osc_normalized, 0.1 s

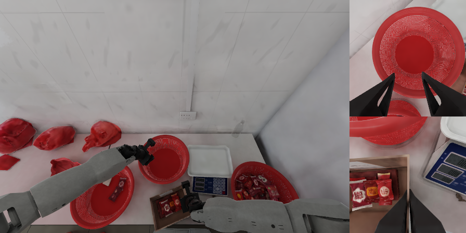R 309 -9 76, 38 13 -92, 29 -96 -2, 3. L 519 220 190, 36 -34 -87, -71 -71 -1, 61. Base. Camera 159 61 970, 66 0 -75, 0 -100 0

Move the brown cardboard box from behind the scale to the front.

[0.004, -0.001, -0.012, -0.007, -0.013, -0.004, 1.00, 0.000, 0.000, 0.000, 0.000, 0.000, 0.000, -0.35, 0.000, 0.000, 0.000]
